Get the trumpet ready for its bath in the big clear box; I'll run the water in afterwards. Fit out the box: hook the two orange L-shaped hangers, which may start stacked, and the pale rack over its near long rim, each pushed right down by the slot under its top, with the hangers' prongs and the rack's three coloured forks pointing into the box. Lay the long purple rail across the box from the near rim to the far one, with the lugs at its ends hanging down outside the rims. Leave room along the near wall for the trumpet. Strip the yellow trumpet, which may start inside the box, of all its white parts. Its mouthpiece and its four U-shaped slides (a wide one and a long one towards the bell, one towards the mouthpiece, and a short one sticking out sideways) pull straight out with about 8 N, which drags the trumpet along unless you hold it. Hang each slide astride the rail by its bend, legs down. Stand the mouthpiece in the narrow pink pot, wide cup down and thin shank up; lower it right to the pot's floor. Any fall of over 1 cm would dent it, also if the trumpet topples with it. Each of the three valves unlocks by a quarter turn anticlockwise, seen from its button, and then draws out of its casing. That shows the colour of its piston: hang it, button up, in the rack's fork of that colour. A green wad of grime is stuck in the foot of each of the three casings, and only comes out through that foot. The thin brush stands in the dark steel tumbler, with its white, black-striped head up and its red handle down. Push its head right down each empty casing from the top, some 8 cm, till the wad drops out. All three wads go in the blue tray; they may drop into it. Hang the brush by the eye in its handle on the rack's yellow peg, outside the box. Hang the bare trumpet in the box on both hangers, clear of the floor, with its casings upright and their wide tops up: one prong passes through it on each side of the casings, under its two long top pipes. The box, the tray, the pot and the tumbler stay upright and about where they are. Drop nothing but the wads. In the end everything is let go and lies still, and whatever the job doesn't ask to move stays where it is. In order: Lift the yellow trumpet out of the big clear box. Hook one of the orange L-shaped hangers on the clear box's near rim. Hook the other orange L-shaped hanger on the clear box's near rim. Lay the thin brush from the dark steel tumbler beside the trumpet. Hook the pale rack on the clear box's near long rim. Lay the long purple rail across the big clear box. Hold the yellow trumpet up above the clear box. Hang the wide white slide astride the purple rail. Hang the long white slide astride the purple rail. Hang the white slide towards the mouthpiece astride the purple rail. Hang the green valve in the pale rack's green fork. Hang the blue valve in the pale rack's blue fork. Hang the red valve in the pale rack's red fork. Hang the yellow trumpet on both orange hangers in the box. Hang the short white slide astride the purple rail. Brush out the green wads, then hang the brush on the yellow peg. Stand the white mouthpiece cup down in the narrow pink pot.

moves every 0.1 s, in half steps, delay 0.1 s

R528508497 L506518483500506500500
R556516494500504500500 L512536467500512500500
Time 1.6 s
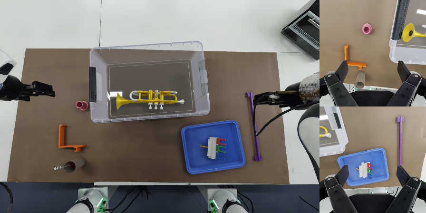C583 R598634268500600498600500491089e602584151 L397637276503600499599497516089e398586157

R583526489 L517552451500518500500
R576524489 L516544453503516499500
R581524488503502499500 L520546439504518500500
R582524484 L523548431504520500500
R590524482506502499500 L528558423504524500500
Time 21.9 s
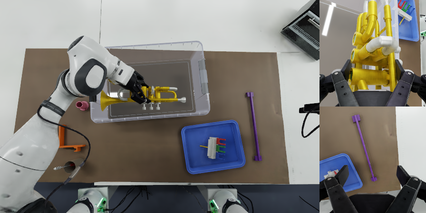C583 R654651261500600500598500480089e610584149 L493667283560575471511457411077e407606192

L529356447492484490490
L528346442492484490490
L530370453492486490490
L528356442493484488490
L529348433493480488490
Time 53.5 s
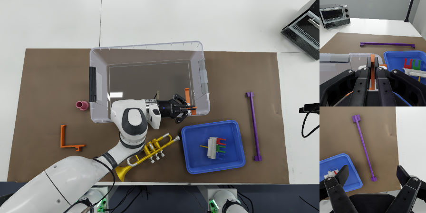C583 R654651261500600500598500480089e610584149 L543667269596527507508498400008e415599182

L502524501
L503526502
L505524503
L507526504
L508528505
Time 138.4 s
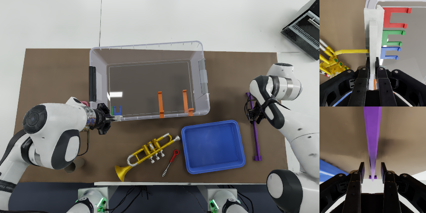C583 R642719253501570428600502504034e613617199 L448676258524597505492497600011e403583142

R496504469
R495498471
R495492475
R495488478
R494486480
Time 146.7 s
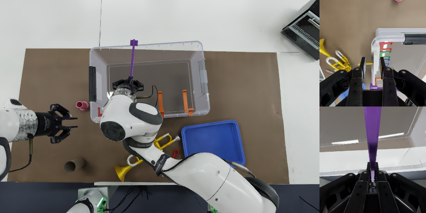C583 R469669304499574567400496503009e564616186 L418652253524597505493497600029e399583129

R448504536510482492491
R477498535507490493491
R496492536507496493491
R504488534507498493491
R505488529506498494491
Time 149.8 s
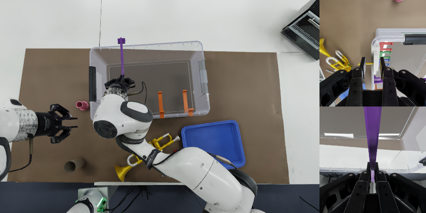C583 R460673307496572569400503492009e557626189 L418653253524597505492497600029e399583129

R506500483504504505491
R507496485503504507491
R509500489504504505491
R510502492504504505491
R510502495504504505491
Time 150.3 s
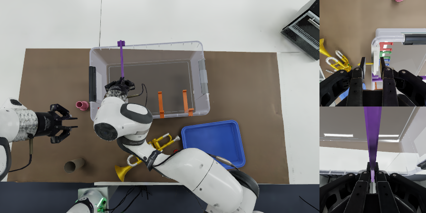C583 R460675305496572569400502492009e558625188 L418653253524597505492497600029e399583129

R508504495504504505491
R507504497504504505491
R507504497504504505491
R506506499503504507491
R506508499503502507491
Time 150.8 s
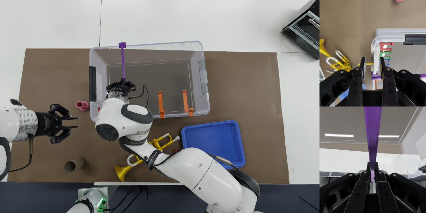C583 R460678305497572569400503492009e558624188 L418653253524597505492497600029e399583129

R506510499503502507491
R507516497502504504491
R507522497502504504491
R507526497
R507530497
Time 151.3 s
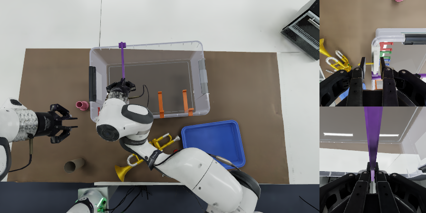C583 R460678305496572570400502492009e558624188 L418653253524597505492497600029e399583129

R507536497
R500500500500500500491
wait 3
R499502497
R502504494
R502510494
R500514493
R500518493
R500522493
R500528493
R500532493
R500532493
R500532493
R500532493
R500532493
R500532493
R501532491
R501532491
R501532491
R500524493
R502514494
R500506496
R500496496
R500496493
R501496491
R500496488
R501496487
R501496487
R501498487
R501502487
R501508484
R501514487
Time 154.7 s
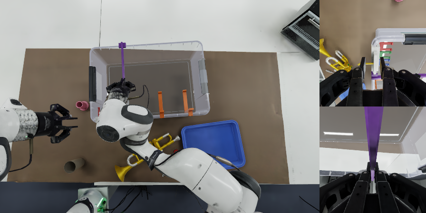C583 R460678305496571570400503492009e558624188 L418653253524597505492497600029e399583129

R501518487
R502518489
R502524489
R502524489
R502524489
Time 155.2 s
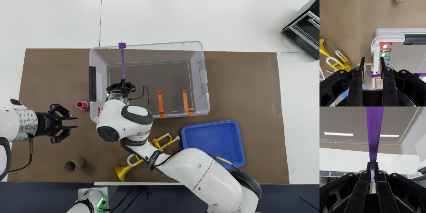C583 R460679304496571570400503491009e558624188 L418653253524597505492497600029e399583129

R502524489
R500524488
R502524489
R502524489
R502524489
R502524489
R500514496
R500506500500500500491
R500506500500500500518
R500506500500500500518
R500506500500500500518
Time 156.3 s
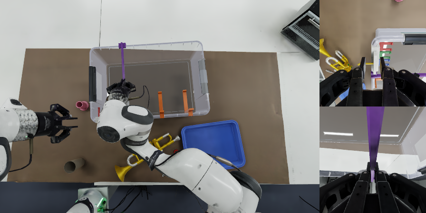C583 R460679304496571570400503491016e558623188 L418653253524597505492497600029e399583129

R500506500500500500510
hold
hold
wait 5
R499478483
R501456462
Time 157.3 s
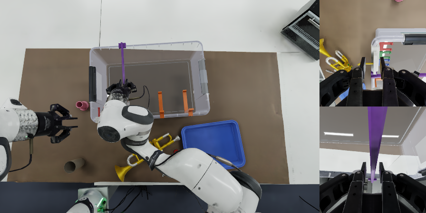C583 R460680304496571570400504491027e558623188 L418653253524597505492497600029e399583129

R514440438497504501500
R531432415493510500500
R554444402484518499500
R573460397477526499500
R583474397474528500500
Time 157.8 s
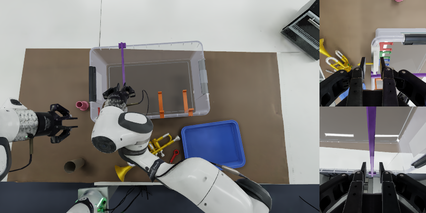C583 R461671296498573569400503494027e561615183 L418653253524597505492497600029e399583129

R569488423478522500500
R568494425478524500500
R571498420476528501500
R569496418474530500500
R570494410471532500505
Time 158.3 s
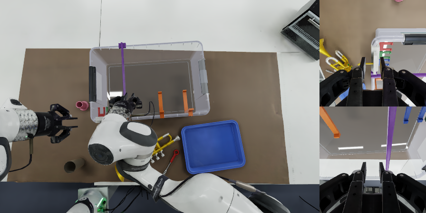C583 R471668283507581559400503508027e566606177 L418653253524597505492497600029e399583129

R572492403468534501505
R560494418473530502505
R561498416471532500512
R560504410468536501511
R548506426475528503511
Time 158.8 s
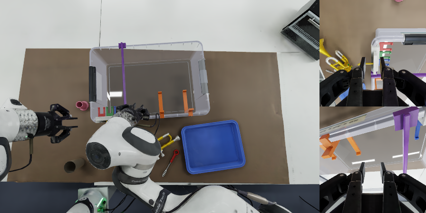C583 R481667270517589542403506525036e569601173 L418653253524597505492497600029e399583129

R543508426473530502513
R545514419470534502511
R547522409464540501522
R542526406461542501512
R534530407461544501522
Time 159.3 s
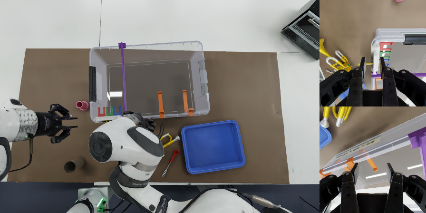C583 R489671258523595522410512543059e570600172 L418653253524597505492497600029e399583129

R525536409460544503513
R514546412460544503523
R508556414460544503513
R498568415460542503512
R492574416460542503500
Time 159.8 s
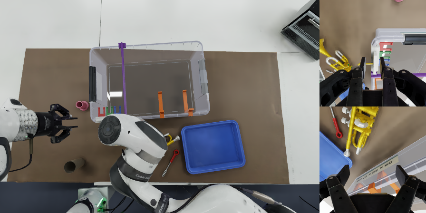C583 R493679244525597494424523561087e571601174 L418653253524597505492497600029e399583129

R491556432468532501500
R488554433468530501500
R484552433468530501500
R482550431470528502500
R482546439473524502500
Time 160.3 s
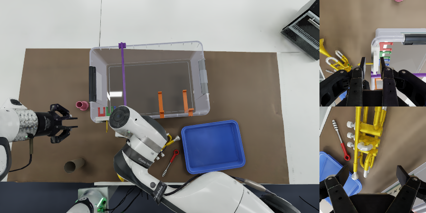C583 R492692232521594471439535571088e570604178 L418653253524597505492497600029e399583129

R483540446477522502500
R480532454479518503500
R480526461483516504500
R481520466485514505500
R482514469487512506500
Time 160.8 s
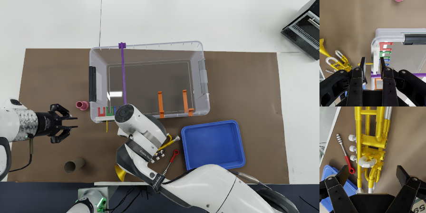C583 R491699227519591462445542572088e570606180 L418653253524597505492497600029e399583129

R483512470488512504500
R483510470488512504500
R482512472488512504500
R482510472488510504500
R484506478490508505500
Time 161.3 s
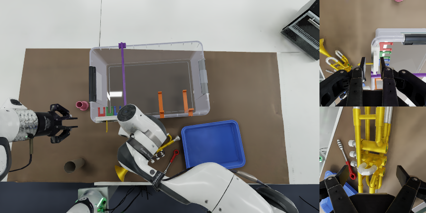C583 R490702224517589458448544573088e570607181 L418653253524597505492497600029e399583129

R484502480490506505500
R485498483492506505500
R486496484492506505500
R486496484492506505500
R486496484492506505500
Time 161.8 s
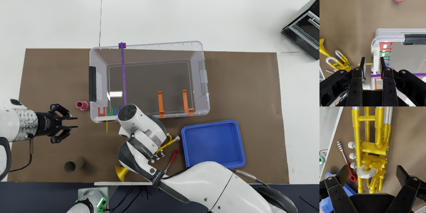C583 R490703223516589457449545573088e570607182 L418653253524597505492497600029e399583129

R489498488493504503500
R493500493
R496502495
hold
hold
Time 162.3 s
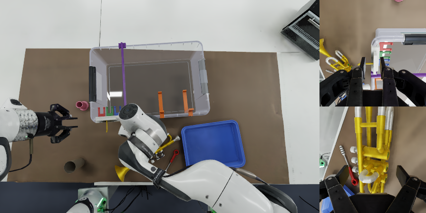C583 R488703221514588454450547573088e570608183 L418653253524597505492497600029e399583129

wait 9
R502514494
R504528486497500498500
R505532484
R506538480
R507540478
R507536478
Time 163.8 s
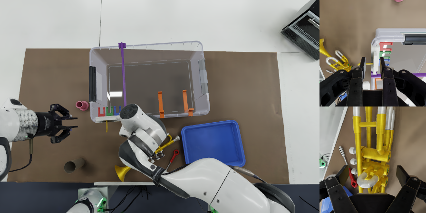C583 R489706220515586452450548572088e570609184 L418653253524597505492497600029e399583129

R505528482
R505524484
R505520484
R505522484
R506524483
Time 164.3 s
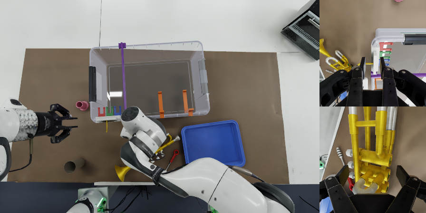C583 R489710218515586452450549572088e570609184 L418653253524597505492497600029e399583129

R506524483
R507520485
R508514488
R507508490
R505506492
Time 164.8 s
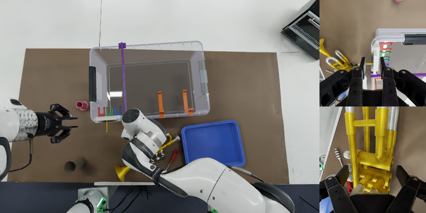C583 R489713217515586452450549572088e570609184 L418653253524597505492497600029e399583129

R505504492
R505504492
R507502493
R508500495503500499460
R507496497503500499460
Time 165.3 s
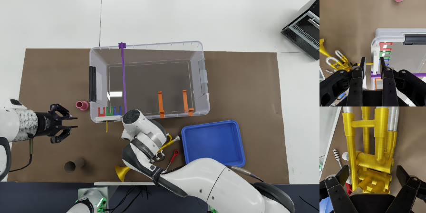C583 R489714216515586452450549572088e570609184 L418653253524597505492497600029e399583129

R507492500503500499460
R506496502503498499460
R506494502500498500460
R506494502500498500460
R505494503
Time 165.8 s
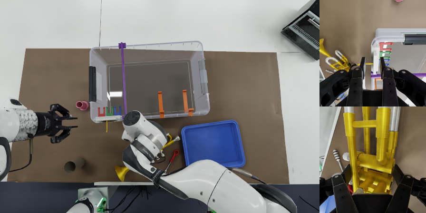C583 R489714215514587453450548573077e570608183 L418653253524597505492497600029e399583129

R505494503
R505494503
R505494503
R503494502
R503494502
R502494501
R500494500
R500494500
R498496499
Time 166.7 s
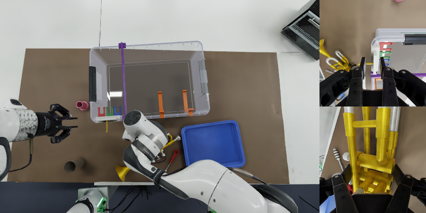C583 R490714216515587453450548572077e570608183 L418653253524597505492497600029e399583129

R497496501
R497496501
R497496501
hold
hold
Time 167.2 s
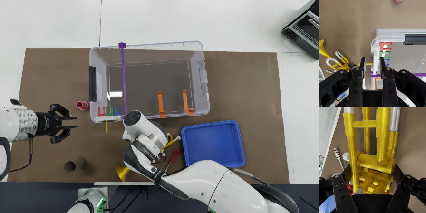C583 R490713216515587453450548572077e571607182 L418653253524597505492497600029e399583129

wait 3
R497474501
R497448501
R497424501
R496408502
R496402507501508503490
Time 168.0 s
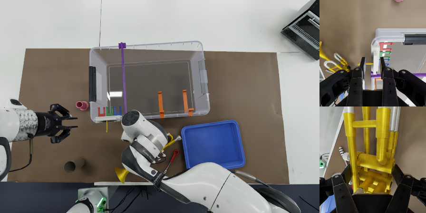C583 R491705216516587454449548571077e572605180 L418653253524597505492497600029e399583129

R495404511501514506490
R494406527502528511490
R496408543505540515490
R497408553505548518490
R498410558509552520490
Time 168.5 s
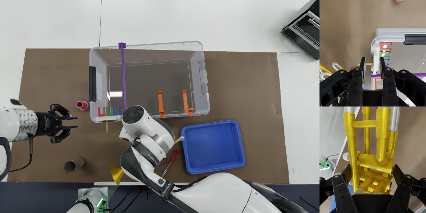C583 R491689220508589455453543577077e576600176 L418653253524597505492497600029e399583129

R496412562510554521490
R495414559511556519490
R496416557511556519490
R498416558511556519490
R497416560512556522490
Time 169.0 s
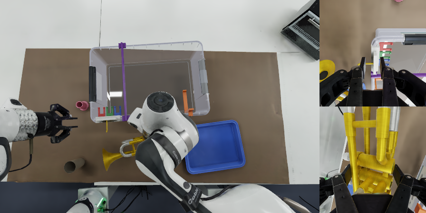C583 R491672231485591461472534590077e583594170 L418653253524597505492497600029e399583129

R500414562512556522490
R499440547508544517490
R499466531505530510490
R495488516501520506490
R490500512500516504490
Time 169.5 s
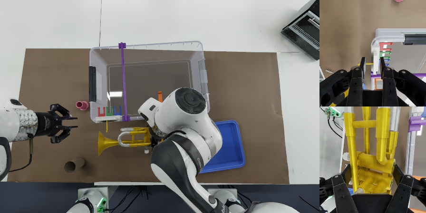C583 R493659238471591471489527596077e587589163 L418653253524597505492497600029e399583129

R486502515498516506490
R485500516500514507490
R489498514501512506490
R496496509501508503490
R500496504
